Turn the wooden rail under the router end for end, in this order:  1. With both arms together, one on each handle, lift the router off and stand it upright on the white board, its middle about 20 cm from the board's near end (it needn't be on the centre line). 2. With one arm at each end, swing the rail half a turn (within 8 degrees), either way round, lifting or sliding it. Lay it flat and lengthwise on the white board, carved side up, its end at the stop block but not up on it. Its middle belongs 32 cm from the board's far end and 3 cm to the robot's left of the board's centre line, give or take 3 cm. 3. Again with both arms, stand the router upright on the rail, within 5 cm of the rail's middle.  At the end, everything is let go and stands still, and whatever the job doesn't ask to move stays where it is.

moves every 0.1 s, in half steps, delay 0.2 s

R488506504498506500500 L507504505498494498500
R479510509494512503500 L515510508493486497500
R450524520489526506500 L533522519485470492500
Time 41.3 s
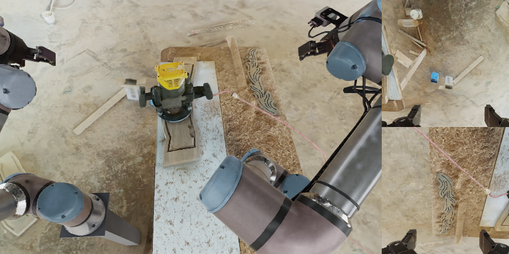C559 R605637401498588548400501495087 L387637392499588548400500497088

R428536529483538509500 L549532531478454489500
R395550543476554512500 L571544542469436485500
R372562550470566515500 L587556551463422482500
R355568557466574517500 L598562558458412480500
R343572561466580517500 L605566561456406478500
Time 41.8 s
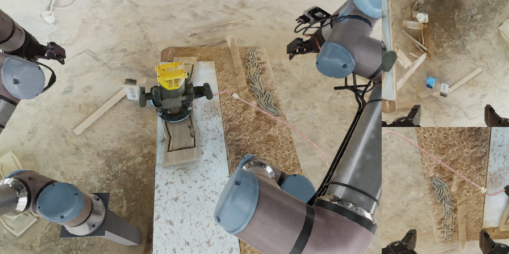C559 R597642404501591541401497510087 L392641395495592539402504479088

R338574564464582518500 L611570562454402479500
R334576564464584516500 L613570563454402479500
R334578562462584516500 L613570563454400479500
R332578563462584516500 L615570563454400477500
R335580560462584516500 L615572565452400477500
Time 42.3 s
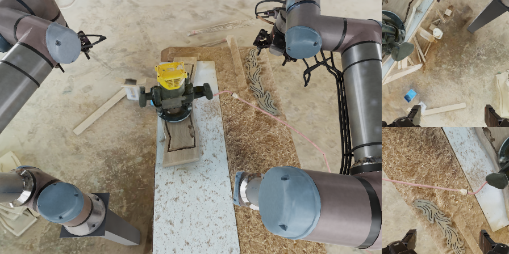C559 R575652413505597522414493550087 L408651404493599514424504435088

R337582560462582518500 L615572565452400477500
R347588554464576518500 L613578563454402477500
R356592549468572515500 L611584562454404479500
R371600540470564515500 L606598556456408478500
R384606534474558512500 L601610553458412480500
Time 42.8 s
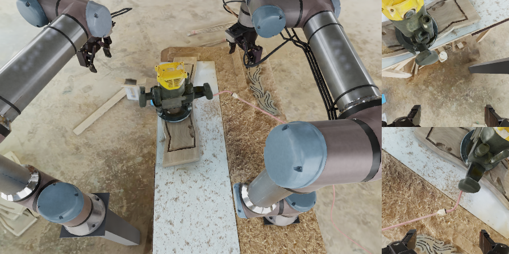C559 R550665423501600501443499582087 L425662414505599488466490406088

R399604528478550512500 L592614544463422482500
R411598524479546509500 L583614540467430483500
R430580519483536509500 L565596528474444486500
R446564515487528506500 L550578521478458489500
R463542510492518503500 L532552513485472494500
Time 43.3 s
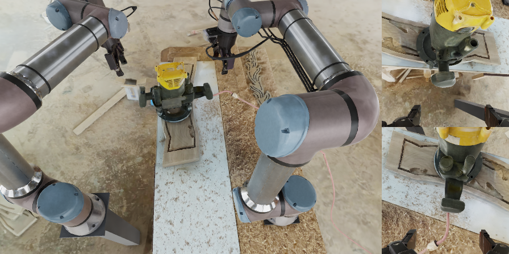C559 R534680428493599488469509595087 L440678421523594474507472404088

R477524506496510503500 L518532509491484495500
R486514504 L509518505496490499500
R492506501 L505510503
R496504501 L502506502
R498502500
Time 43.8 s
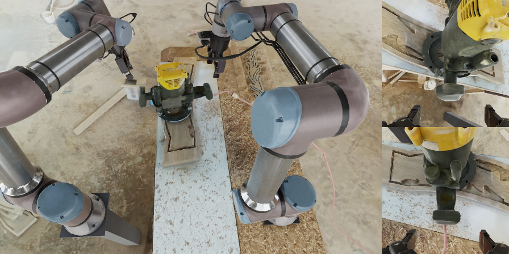C559 R528686429489598485478512597087 L445686423531591471519464409088

hold
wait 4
R498510498 L501508496
R497520496 L505516493
R495542493 L512538488
R495562491 L517556481
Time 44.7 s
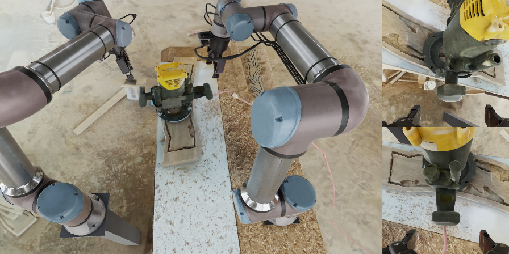C559 R528687429489598485478512597087 L445687423531591471521464409088

R492586487 L526576474
R489602483 L532592469
R489608483 L534598468
R487608484 L534598468
R490592485 L528586471
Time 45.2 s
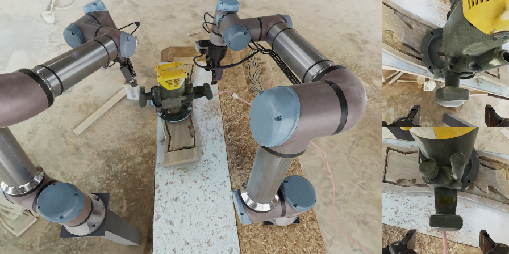C559 R527696428489598485478512597087 L448696420531591471521464409088

R492578487 L525572476
R495558491 L518552483
R495540493 L512536488
R497524496 L509522493
R498514498 L505512495
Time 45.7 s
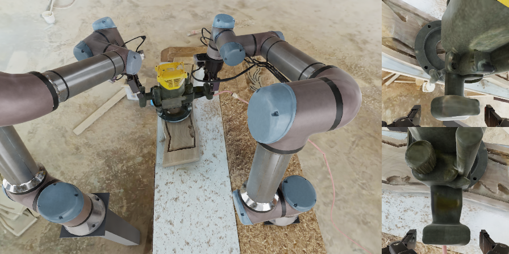C559 R525710426489598485478512597087 L452708416531591471521464409088

R500506498 L504506497
hold
hold
hold
hold
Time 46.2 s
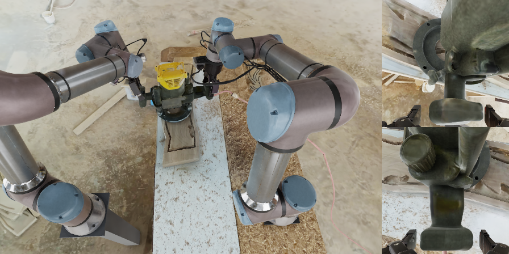C559 R525712425489598485478512597087 L453710416531591471521464409088

hold
R500494500500502500460 L500494500500502500460
R500488500500502500460 L498490500500502500460
R500484500500500500460 L500486500500502500460
R498480502 L500480502
R498476502500500500460 L500476502500500498460
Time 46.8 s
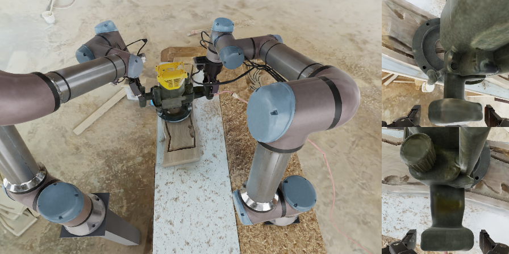C559 R525712425489598485479512597081 L453710415531591471520464409084

R498474500500500500460 L502474502500500498460
R498468502500500500460 L503466504502500498460
R499464504502500500460 L505460505502500498460
R499462504 L505458505502500498460
R499460504 L505456505
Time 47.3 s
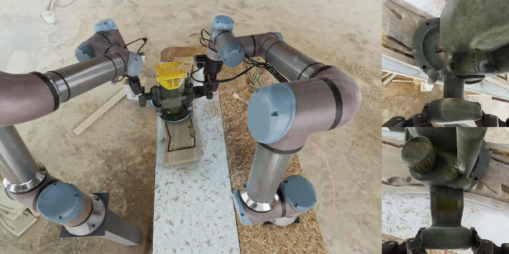C559 R525710425489598484479513597063 L453708415530590470520463409061

R499462504 L503458506
R498464502 L503460506
R498470502 L503466506
R498478502 L505474505
R498484502 L505480505
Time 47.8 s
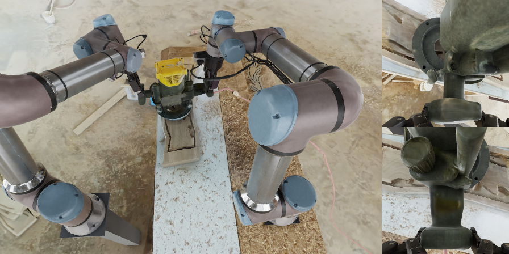C559 R525705425489598484479513597063 L453704415530590470520463409061

R498488502 L505484505
R498490502 L505486503
R498490502 L503486504
R498490502 L503486504
R498492502 L503488504
R498492502 L505488503
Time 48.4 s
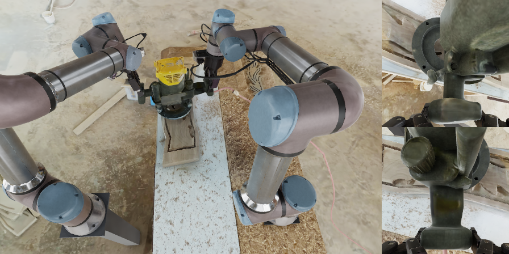C559 R525704425489598484479513597063 L453702415530590470520463409061

R498494502 L505488503
R498496502 L505488503
L505488503
L505488503
L505488503
R500498488 L505488491
R502498473 L505488479
R505498441500504502490 L506490450502502498490
R508500410 L508490424502504498490
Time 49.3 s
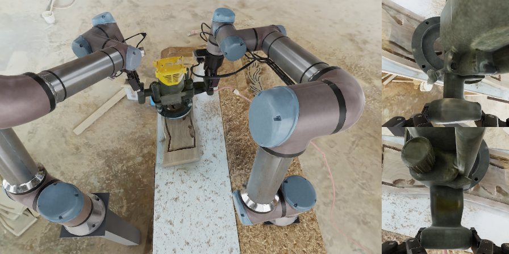C559 R525703425489598485479513597063 L453702415530590470520463409061

R512500367498508502490 L510490385502506500490
R514502332498508500490 L512490356502508500490
R516502305498510500490 L514490330502510500490
R517504287498510500490 L514492316502510500490
R516504281500510500490 L515492309502512500490
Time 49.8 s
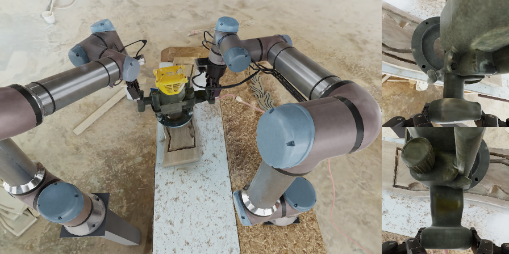C559 R526703409488598485481513597063 L454702401530590469518463409061

R518504279500510502490 L517492307500512498490
R517504283500510502490 L517494311500510498490
R517506287498510502490 L516494315500510498490
R514506293498510502490 L517494321500510498490
R515506299498510500490 L515494326500510498490
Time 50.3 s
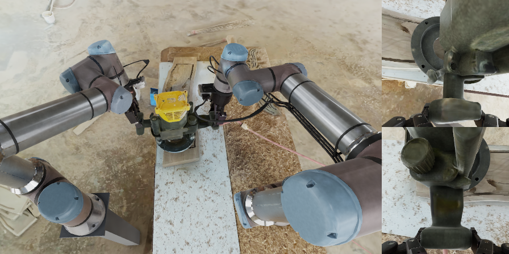C559 R529702377487598485486513598063 L456701373527591467513463408060

R514506305498510500490 L515494334502510498490
R513506312498510500490 L515494338502508498490
R512504318498510500490 L514494344502508498490
R513504322498510500490 L515494348500508498490
R512506328500508500490 L515494352500508498490
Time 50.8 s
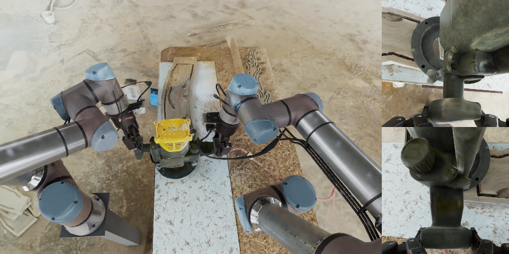C559 R531703347486598486491513599063 L458701346525591466509463408060

R512506332500508502490 L516496354500508498490
R512514340500508502490 L515504362500508498490
R511520349498506502490 L514510366500506498490
R507534365 L514524380
R508544379 L513536391
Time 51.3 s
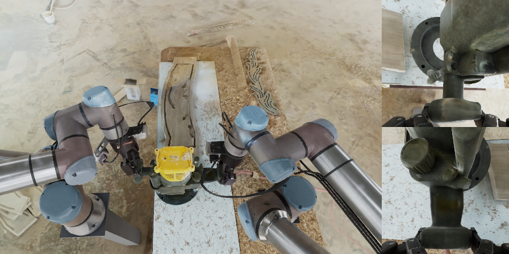C559 R533703321485598486496513599063 L460701324523591465505463407060

R505556402 L510548411
R504564422 L509556428
R502564445 L508556450
R500562462 L507554467
R500550476 L507544479
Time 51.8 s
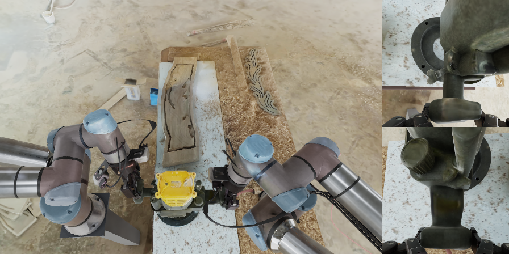C559 R534710304485598486497514599063 L461708308523591464504462407060

R500542486 L506534489
R499530492 L505522495
R499520496 L504514497
R498512498 L504506499
R498508498 L504502499
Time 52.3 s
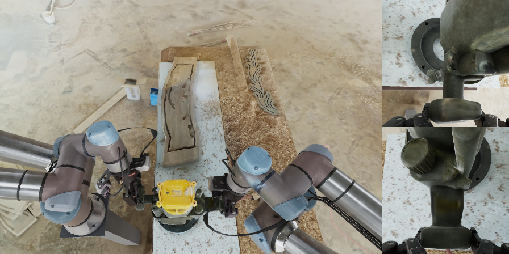C559 R534717300485598486497514599063 L461715305523591464503463407060

R498504500 L504498501
R498504500 L504498501
L504496501
L504496501
L504494501
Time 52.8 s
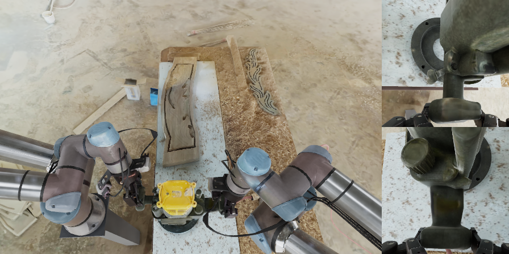C559 R534718300485598486497514599063 L461716305523591464503463407060

L504494499
L504494499
L504494499
R500500500500502500524 L504496499500502498528
R500500500500502500524 L504496499500502498528
R500500500500502500524 L504496499500502498528
R500500500500502500524 L504496499500502498528
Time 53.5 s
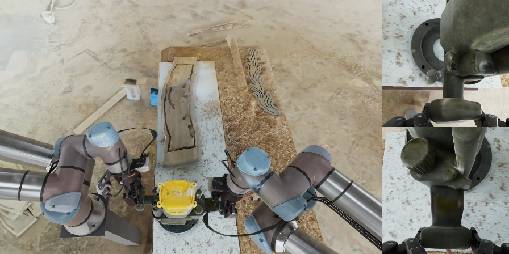C559 R534719300485598486497514599063 L461716305523591464504463407060

R502494502500500500522 L502490502500502498528
R502488502500500500507 L497490505500500502513
R507468505 L492470511
R509448509 L487452518
R513426528502496498500 L483432533501494504500
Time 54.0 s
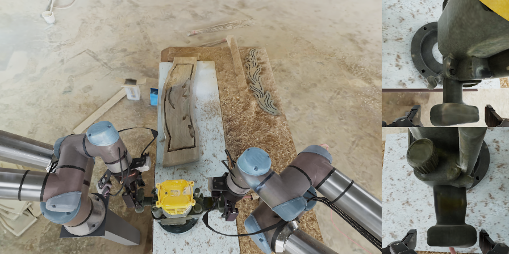C559 R534718300484598486498514599087 L462715305524590464502463407088

R513412547502492498500 L479420546499488506500
R511414585503482495500 L481426562496476513500
R508422618505474495500 L485434571493466519500
R502442656507464493500 L491452582492454528500
R496458685509456493500 L497468587489444534500
